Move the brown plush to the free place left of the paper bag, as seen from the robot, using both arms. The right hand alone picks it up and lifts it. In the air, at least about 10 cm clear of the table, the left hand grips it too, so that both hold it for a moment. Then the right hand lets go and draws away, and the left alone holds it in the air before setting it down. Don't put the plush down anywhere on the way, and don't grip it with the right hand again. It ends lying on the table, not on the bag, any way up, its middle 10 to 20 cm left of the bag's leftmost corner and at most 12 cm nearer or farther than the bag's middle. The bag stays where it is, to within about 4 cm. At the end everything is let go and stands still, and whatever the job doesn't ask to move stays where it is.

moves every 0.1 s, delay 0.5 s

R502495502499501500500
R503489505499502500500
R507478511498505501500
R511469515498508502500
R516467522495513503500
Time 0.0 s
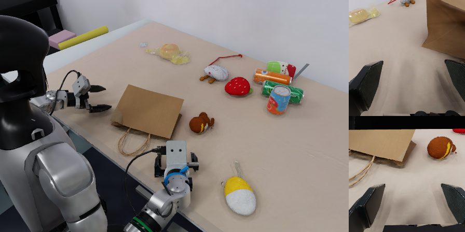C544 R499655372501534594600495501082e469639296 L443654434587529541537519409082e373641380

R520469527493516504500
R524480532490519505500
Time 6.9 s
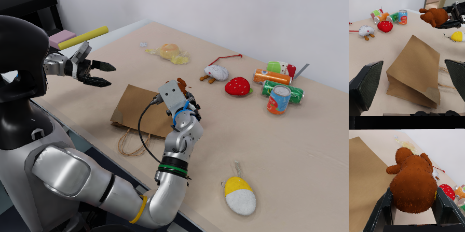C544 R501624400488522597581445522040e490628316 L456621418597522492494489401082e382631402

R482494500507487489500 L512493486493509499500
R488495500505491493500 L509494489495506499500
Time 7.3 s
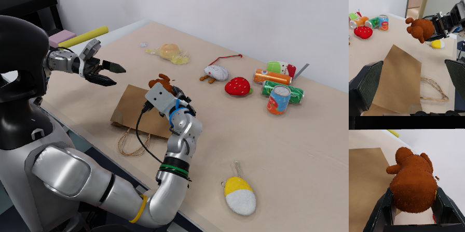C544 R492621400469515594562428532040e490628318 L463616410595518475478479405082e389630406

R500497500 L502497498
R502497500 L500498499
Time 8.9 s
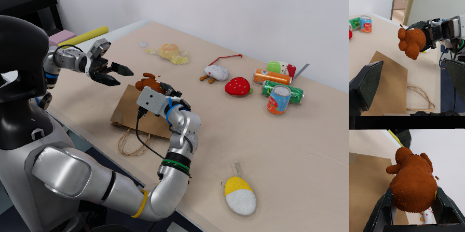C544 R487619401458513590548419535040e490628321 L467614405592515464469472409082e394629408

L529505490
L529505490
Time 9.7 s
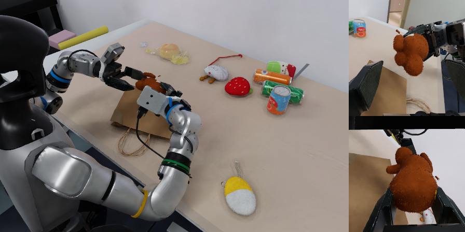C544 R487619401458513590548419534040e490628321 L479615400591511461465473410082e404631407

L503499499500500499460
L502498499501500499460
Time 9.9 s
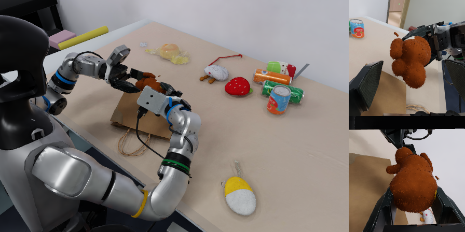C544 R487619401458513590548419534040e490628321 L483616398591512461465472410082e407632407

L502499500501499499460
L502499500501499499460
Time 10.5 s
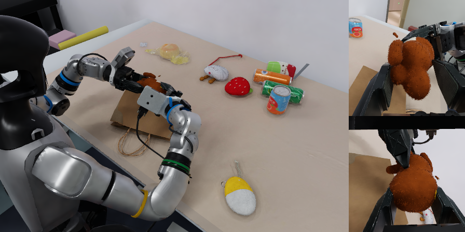C544 R487619401458513590548419534040e490628321 L484617398591512461465472411048e408632406

L501499500
L501499500
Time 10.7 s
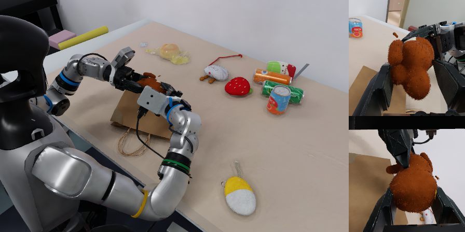C544 R487619401458513590548419534040e490628321 L484617398591512461465472411048e408632406

L501499500
L501499500
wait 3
R499501500499500500540
R499500500499500500540
R499500500500500499530
R500501499500500500511
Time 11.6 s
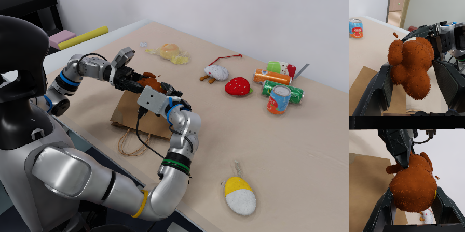C544 R487619401458513590548419534040e490628321 L484617398591512461465472410048e408632406

R503501495
R506501490
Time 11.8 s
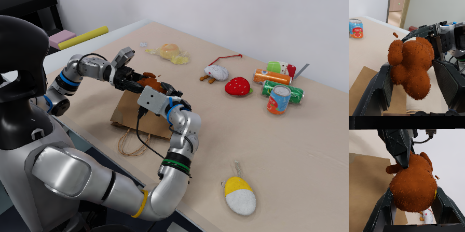C544 R487619401458513590549420534051e490628321 L484616398592511462466473410048e408632406

R513500478
R518498469
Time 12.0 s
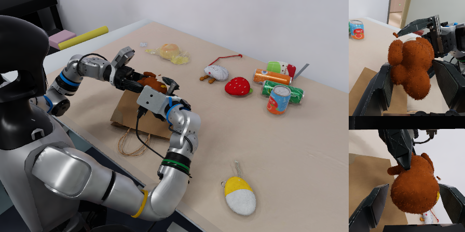C544 R486618401458513590548419534079e490628321 L485617398592511462466473410048e409632406

R525499459
R529500454
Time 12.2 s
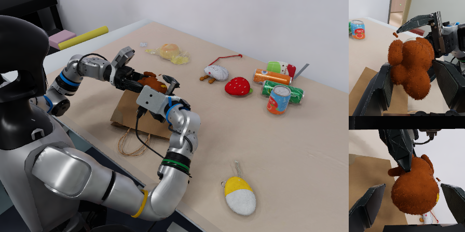C544 R486618400457513590548419534081e490628320 L485617398592511462466473410048e409632406

R532501455 L496500504500498501490
R531501458 L491501509500496502490
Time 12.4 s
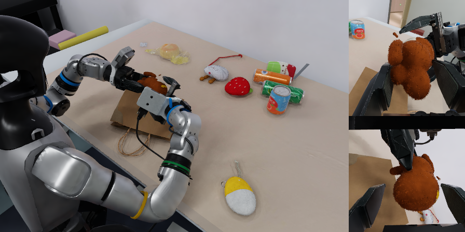C544 R487619398457513589548419535081e490628319 L485617398592511462466473410048e409632406

R524501468 L480501520500490503490
R519502475 L472501528501486503490
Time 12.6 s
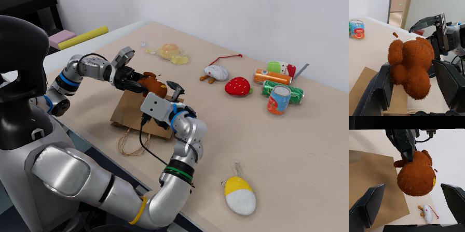C544 R491619391457514589548419536081e490627313 L485617398592512462466473410048e409632406

R511502486 L461501537501481505490
R507503492 L455501544501478506490
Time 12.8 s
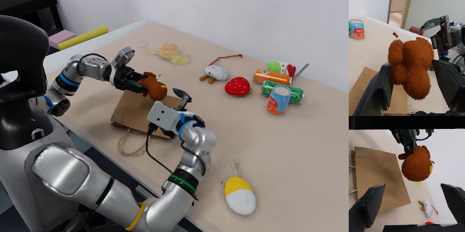C544 R496619383457514589548420536081e489627310 L484617398592512462467473410048e408632406

R505503496 L449501549502475506490
R504503497e502493495 L448502550502474507490
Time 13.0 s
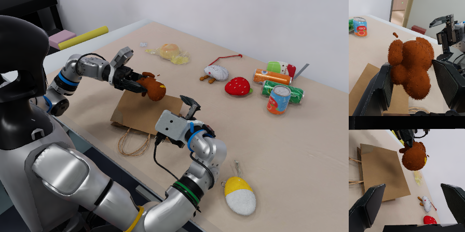C544 R500619377456513589548419535081e489626308 L482618401593515467472472408048e406632406

R504502498e502492494 L449506549502475507490
R503503499 L451509548502475507490e461491492
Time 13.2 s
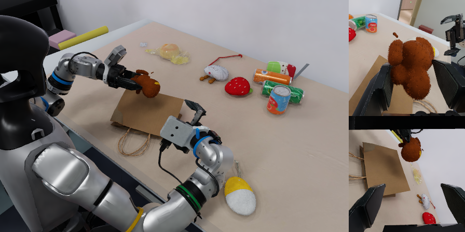C544 R501619375456512589548419534081e489626307 L478619406595517474480472406048e403633406

R503503499 L454518545502476506490e463495486
R504502498 L458521543502477504490
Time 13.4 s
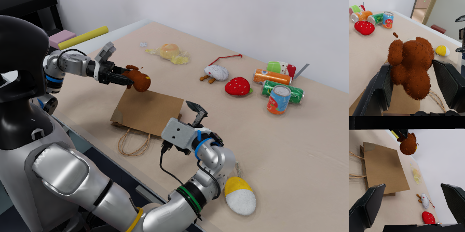C544 R501619374456512589547419534081e489626307 L470620414597522488495472404048e397632406

R504502498 L463527541503479503490
R504502499 L464534540504479505490
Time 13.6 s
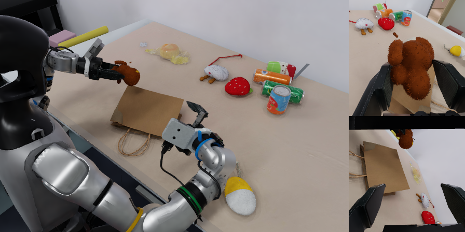C544 R502619373457513589547418534081e489625306 L459622425596528507515474405048e389632405

R504502499 L468537535503482505490
R504503499 L472538530503484505490
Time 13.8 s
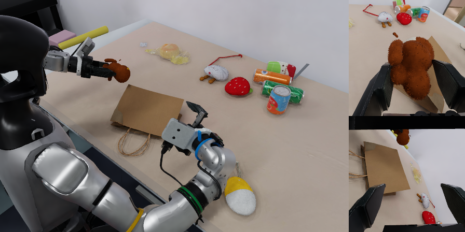C544 R501619374456512589547419534081e489624306 L452625431593533517526475407048e385631404

R504503498 L478535524503487504490
R504502498 L482533518503490503490
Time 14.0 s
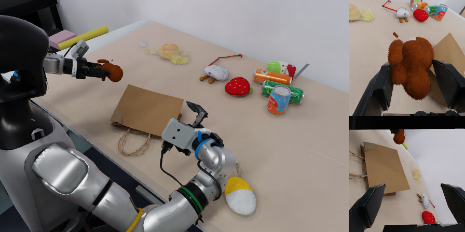C544 R501619374456512589547419534081e489624306 L444631440588536532542476412048e378632400

R503502498 L489525511502494502490
R504502498 L493520506502497502490
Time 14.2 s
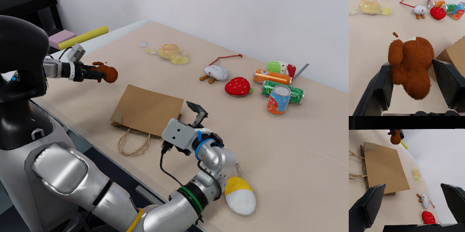C544 R501619374456512589547419534081e489624306 L439637445584538540550478416048e377633397

R504502499e501494496 L496513503
R503503499e501494496 L497510501
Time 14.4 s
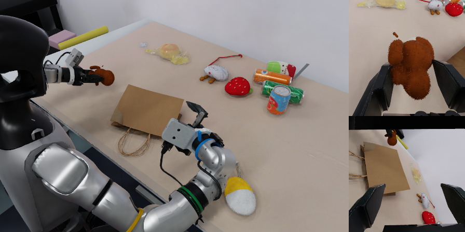C544 R502619374456512589547419534081e489624306 L434645450577540549559480422048e376635394

R504502498 L497505501
R503502498 L497504500
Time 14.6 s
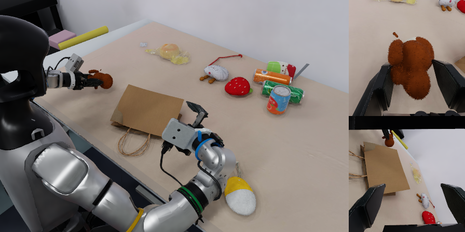C544 R502619374456512589547419534081e489624306 L432650452575540553563481425048e376637392

R504502498 L497503500
R504503498 L497503500
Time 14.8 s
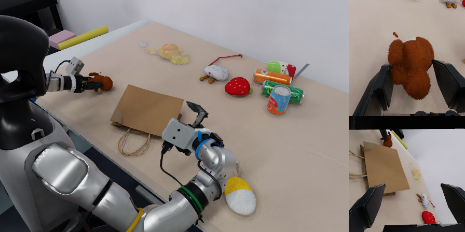C544 R502619374456512589547419534081e490624306 L432652453575540553563482425048e376637391

R504503498 L496503500
R504503498 L496503499
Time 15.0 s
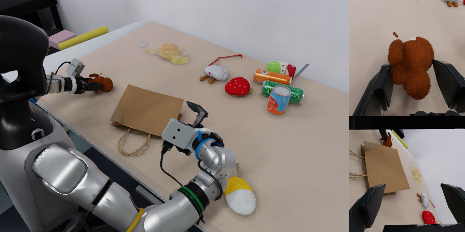C544 R502619374456512589547419534081e490623305 L432653453575539554563483425048e376638391

R504503499 L496503499
R504503498 L497503499
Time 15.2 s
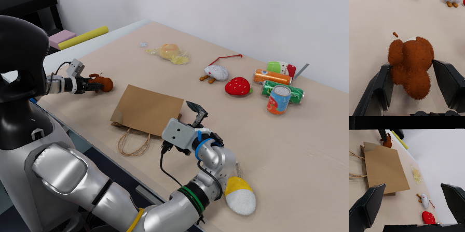C544 R501619374456512589547419534081e490623305 L432653453575539554563483424048e376638391

R503502499 L497503500
R503502499 L497503499
R503502499 L497503499
R503502499 L497503499
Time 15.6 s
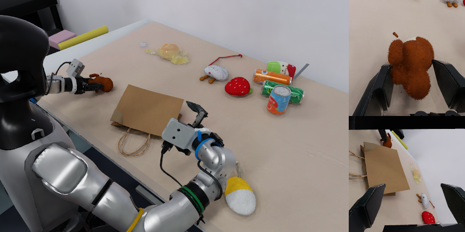C544 R502619374456512589547419534081e490623305 L432653453575539554563483424048e376638391

R503502499 L497503499
R502502499 L497503499
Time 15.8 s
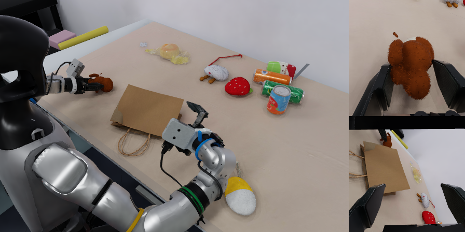C544 R502619373457512589548419534081e490623305 L432653453575539554563483424048e376638391

R502501499 L497503500
L497503500
L497502500
L497502500
L497503500499499501534
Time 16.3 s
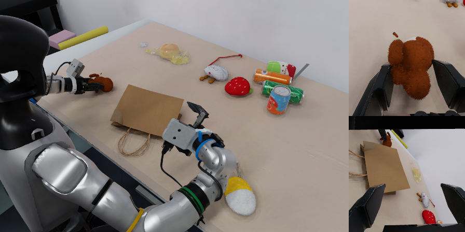C544 R502620373457512589548419534081e490623305 L432653453575539554563483424048e376638391

L497503500499500501534
L497502500499500501529
L498500500500500501510
L495498498
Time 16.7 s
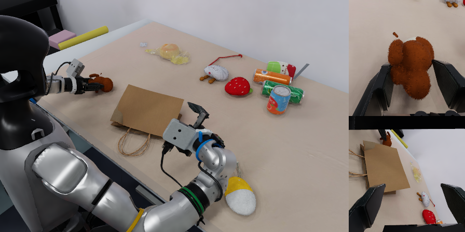C544 R502620373457512590548419534081e490623305 L432653453575539554563483424048e376638391

L493496497
L487489493
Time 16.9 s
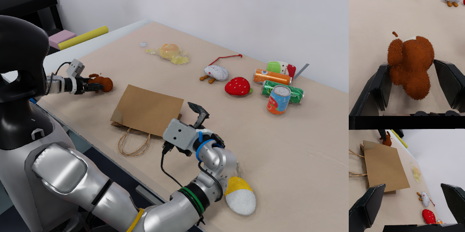C544 R502620373457512590548419534081e490623305 L432654453574540554563482425071e376638391

L483482490
L478474485
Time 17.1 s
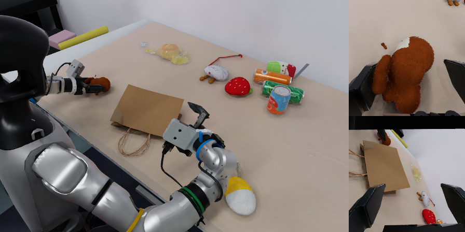C544 R502620373458512590548419534081e490623305 L432654453574540553563482425081e376638390

L476466484
L476461483
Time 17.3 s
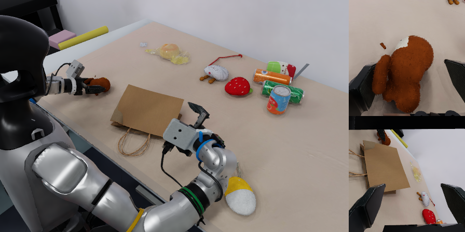C544 R502620373458512590548419534081e490623305 L431655452574541553564483425081e375637390

L477460483
L482468487
